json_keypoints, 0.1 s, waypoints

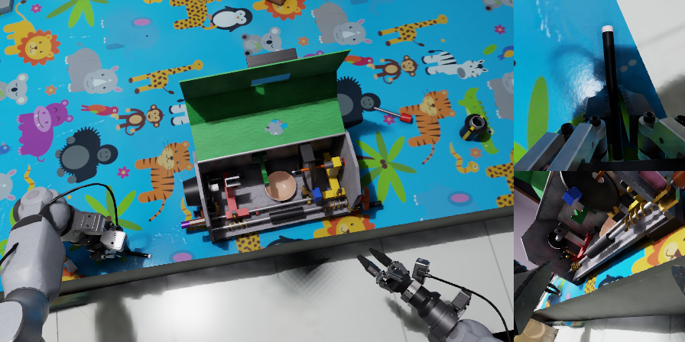R 349 -211 308, 79 61 -10, 28 -50 -82, 100. L 462 348 236, -11 -32 -94, -94 33 0, 9. Camera 105 84 1605, 35 -6 -93, -17 -99 0
{"right": {"points": [254.2, -283.9, 320.3, 331.9, -181.1, 357.6, 365.5, -240.6, 259.3]}, "left": {"points": [476.0, 387.4, 349.1, 448.4, 353.1, 236.4, 476.0, 343.6, 236.4]}}

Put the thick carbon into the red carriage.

{"right": {"points": [253.5, -284.1, 320.4, 331.1, -181.4, 358.0, 364.8, -240.8, 259.3]}, "left": {"points": [474.1, 386.0, 376.1, 450.9, 350.2, 263.4, 469.8, 343.8, 263.4]}}
